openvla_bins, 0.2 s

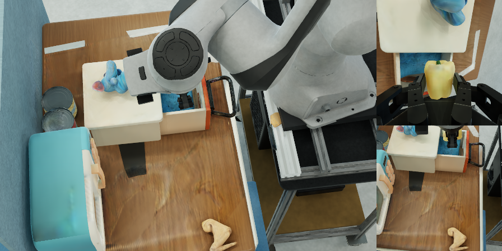R -18 -96 1069, -1 0 100, -22 -98 -1, 43. Camera 1039, 0 -46 -89

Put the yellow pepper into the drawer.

128 127 133 130 129 129 9
